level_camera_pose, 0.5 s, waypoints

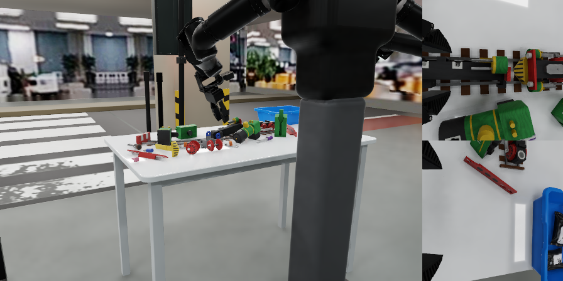R 604 149 1538, -34 81 47, 85 6 52, 99. L 59 244 1479, 33 90 29, 53 7 -84, 49. Camera 344, 0 23 97, 100 0 0
R651537635466581547585506552099 L515561620533590529553507416049

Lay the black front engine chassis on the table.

R651537634 L520575625533590529553508415048
